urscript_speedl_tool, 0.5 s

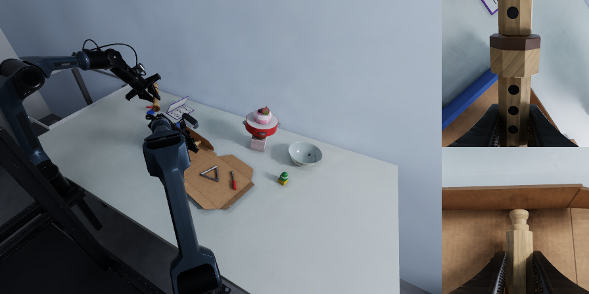R -123 627 701, 37 82 43, 69 6 -72, 19. L -273 470 820, 47 85 25, 85 -51 12, 20. Camera 657, 0 67 74, 100 0 0

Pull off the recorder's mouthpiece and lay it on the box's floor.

speedl(in_tool([-0.006, 0.001, 0.009, 0.00, 0.00, 0.00]), a=5) # right
rq_move(234) # right
speedl(in_tool([0.000, 0.000, 0.000, 0.00, 0.00, 0.00]), a=5) # left
rq_move(238) # left
